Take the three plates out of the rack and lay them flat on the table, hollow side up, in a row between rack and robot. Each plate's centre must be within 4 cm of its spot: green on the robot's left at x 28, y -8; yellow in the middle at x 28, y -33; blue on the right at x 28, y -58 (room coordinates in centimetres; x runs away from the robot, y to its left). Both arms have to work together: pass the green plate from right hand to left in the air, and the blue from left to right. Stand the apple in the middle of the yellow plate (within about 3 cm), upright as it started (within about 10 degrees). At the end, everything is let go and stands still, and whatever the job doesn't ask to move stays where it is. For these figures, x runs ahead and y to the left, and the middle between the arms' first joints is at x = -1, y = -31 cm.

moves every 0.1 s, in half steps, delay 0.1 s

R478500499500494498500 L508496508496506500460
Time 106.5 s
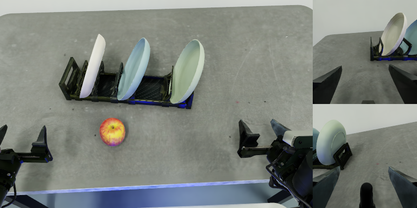C555 R563625329479524595596524515088 L424623324500520598600504500088

R456502498498486494500 L513492517492512500460
R442502497496482492500 L521480525490520500460
R434504499496480490500 L527464529492522500475
R444498500498484492500 L525466527494520500488
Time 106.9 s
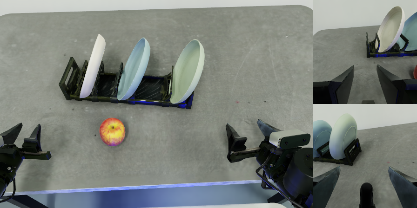C555 R553626327469526591594521526088 L426624327507528596600502492038

R444494502500484492500 L525470527494520502500
R436494501500482490500 L527472529490524502500
R432496501500480490500 L527470531490524500500
R432496501500480490500 L527472531490524500500
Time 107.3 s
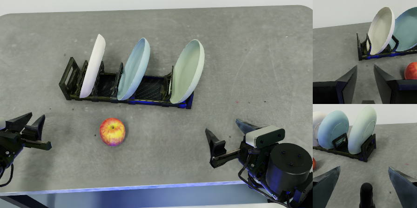C555 R540626326458530585591516539088 L431621331519535592598501479031

R428496501500480490500 L527478531488524499500
R430496501500480492500 L527480529488522499500
R430496501500480492500 L527480527488522499500
R424500499498476490500 L527480529486524501500
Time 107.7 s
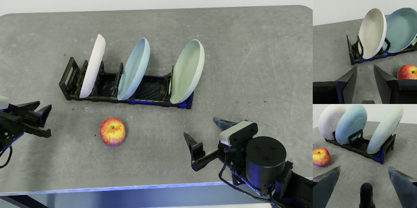C555 R527626326448534578585511552088 L435618337531543585594498466031

R426502497498476490500 L527480529486524499500
R426504495498476490500 L527482527486524499500
R424504497499474488500 L529482527486526499500
R426506497497476488500 L527484527486524499500
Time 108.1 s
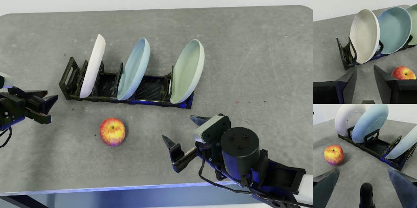C555 R513626325439539569577507564088 L439614342542550576589494454031

R424508495497476488500 L529484527486524499500
R424512493497474488500 L529484527484524499500
R428514493497474488500 L527484525486524499500
R434516493497478488500 L525488523486522497500
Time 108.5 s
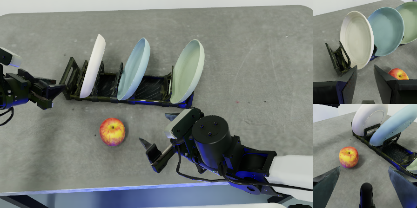C555 R498625324431543558566503575088 L444611347552557564582490443031

R442518495497482488500 L525490521488520497500
R452520498496484490500 L521490519490518498500
R462520498498486490500 L517492515492514498500
R472518497498490492500 L515494513494512498500
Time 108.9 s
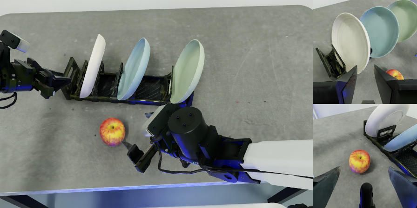C555 R488626324427547550557501582088 L447610351558561554575484436031

R478522499498494494500 L515498513496510498500
R482524503498496496500 L515500513496508498500
R484522503 L515500513496506498500
R484518503498496498500 L513500513498506498500
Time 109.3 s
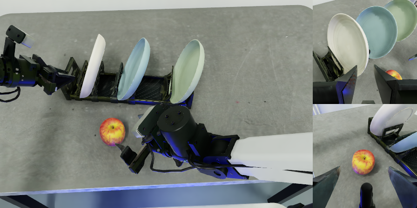C555 R484629324427550547554500584088 L449610352561563549572482433031

R484516505 L513502513
R484518505 L513500513498506498500
R488518503 L511498515
R492514504 L508498510
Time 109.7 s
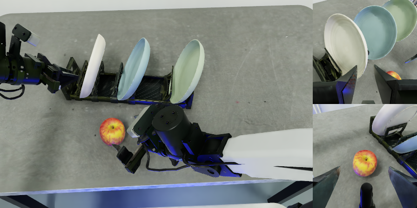C555 R482631324427550546553501585088 L451611354562563547571481432031

R496512502 L506498506
R496510502 L504496506
R498512502 L504496508
R498512502 L504498504
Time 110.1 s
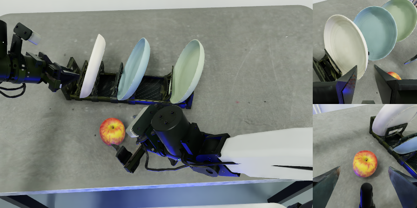C555 R481631325427550546553501585088 L451611354562563547571481432031

R498512502
R498508500
R498504500
hold
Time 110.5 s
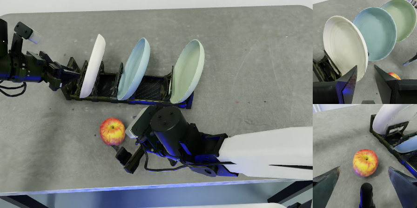C555 R481632325427551545553501585088 L452611355563563546570481431031

hold
hold
R487512511500498498500 L510506504
R477522525 L520514509
R471534527 L523520515
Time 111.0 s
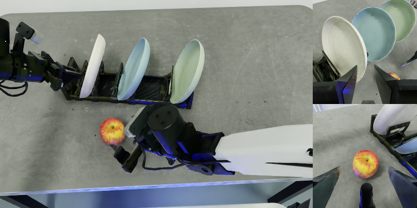C555 R479633326427551545552500585088 L453611355563562546569481430031

R471534523 L519522517
R473530517 L515520517
R477522515 L509516514
R486516509 L506514510
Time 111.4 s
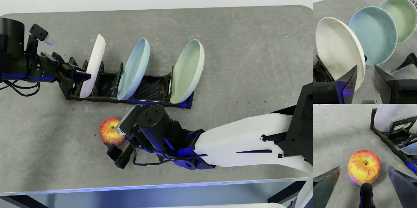C555 R474640330427552545552500585088 L458614357564562545569481430031

R490514508 L504512508
R490514508 L504512508
R492514506 L502512506
R494514504 L502510506
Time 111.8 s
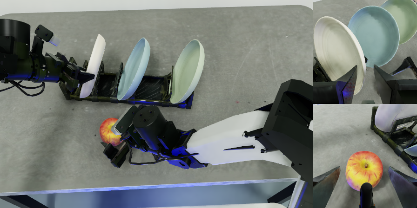C555 R472643332427552545552500585088 L459616359564562545569481430031

R492512506 L502510506
R492512506 L502510506
R496508504500500500464 L500510506498498500469
R498506502500500500464 L498508506498498500469
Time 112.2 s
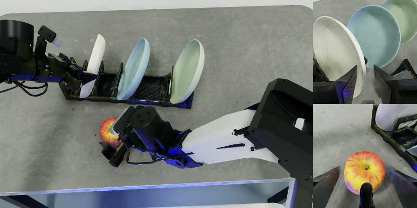C555 R470645333427551545552500585081 L460617359564562545569481430024

R498504500500500500478 L498506504500498500484
R500504500500500500486 L498502504502496502495
R502504500498502498486 L498500504502496502495
R502504500498502498486 L496500506502496502495
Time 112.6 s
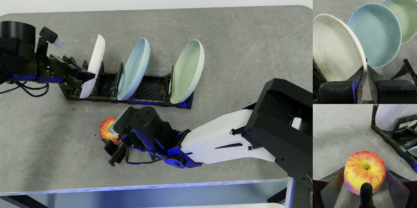C555 R470645333427551545552500585066 L461618359564563545569480430005

R502504500 L496500506
R502504500 L496500504
R502504500 L498502504
R502504500 L498500502
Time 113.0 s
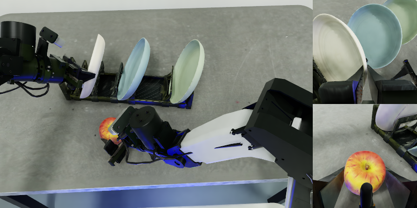C555 R470645333427551545552500585066 L461618359564563545569480431005

R502504500
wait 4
R518486499 L506478494
R534472499 L513456487
R548464500502502502490 L519436479
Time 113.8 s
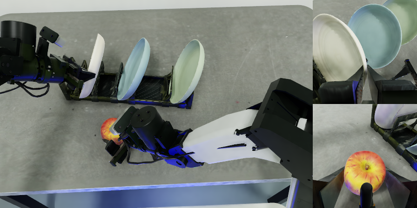C555 R472644333428553545553500585066 L461616359563563546570481431005

R554462498504504504490 L523430475
R554468494 L521434473
R558474495502504502490 L522444461498504502496
R564482495502506502490 L526452445498508504496
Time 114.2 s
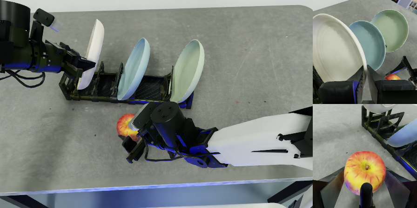C555 R484639333430553548557500582066 L464603355562562548570483431005

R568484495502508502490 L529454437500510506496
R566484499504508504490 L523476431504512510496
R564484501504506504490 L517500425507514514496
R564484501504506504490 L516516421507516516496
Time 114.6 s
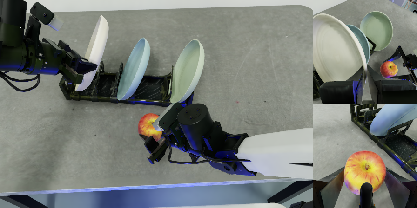C555 R499638332434553553563500578064 L469595344561564547567490427005

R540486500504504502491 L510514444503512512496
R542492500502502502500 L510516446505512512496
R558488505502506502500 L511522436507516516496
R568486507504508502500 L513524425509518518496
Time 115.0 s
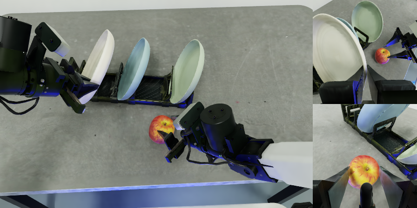C555 R510636333436552557567501574053 L471598332558568546562500421005

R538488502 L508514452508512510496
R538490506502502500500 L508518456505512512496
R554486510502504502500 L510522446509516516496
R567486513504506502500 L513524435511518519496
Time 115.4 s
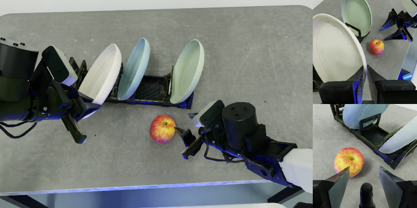C555 R521635334440552561572500570053 L473602322555570545554511417005

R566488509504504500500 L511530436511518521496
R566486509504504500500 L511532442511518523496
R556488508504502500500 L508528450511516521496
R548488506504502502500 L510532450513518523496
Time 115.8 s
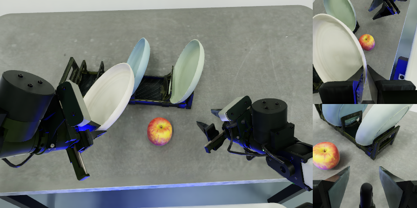C555 R536634337445552565577500564053 L476607310551573545541525412005

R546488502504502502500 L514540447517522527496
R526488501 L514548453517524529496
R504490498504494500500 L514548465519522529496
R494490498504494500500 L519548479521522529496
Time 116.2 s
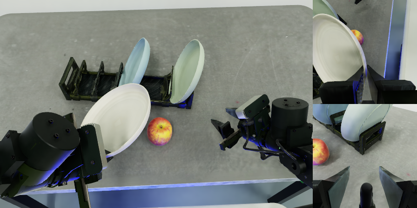C555 R544634338448553567579501561053 L479615301545577545522539411005

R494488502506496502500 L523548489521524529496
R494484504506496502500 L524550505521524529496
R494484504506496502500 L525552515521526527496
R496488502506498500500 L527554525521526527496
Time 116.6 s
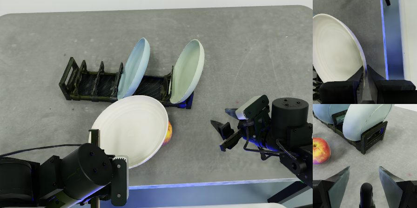C555 R543634338447552566578501562053 L483626299537579549499553415005

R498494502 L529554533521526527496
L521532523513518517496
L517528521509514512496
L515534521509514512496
